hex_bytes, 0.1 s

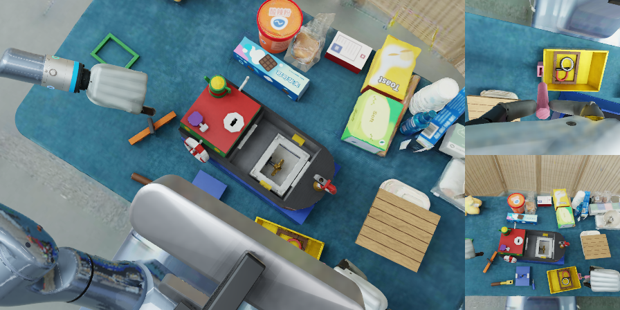R 204 846 -113, 0 100 3, -94 -1 34, 15, tips -12 104 110, -28 122 133, -31 81 85, -49 78 81, -63 79 64. L -211 843 252, -5 98 -17, 96 0 -28, 37, tips 18 96 122, 36 128 136, 29 80 71, 47 78 67, 63 84 55. Camera 1083, 0 99 17, 100 0 0

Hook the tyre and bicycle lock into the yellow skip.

8077F281C800800800FFF800800800800800800800800800800800800800800800800800800800800800910800800800800800800800800800800800800800800800
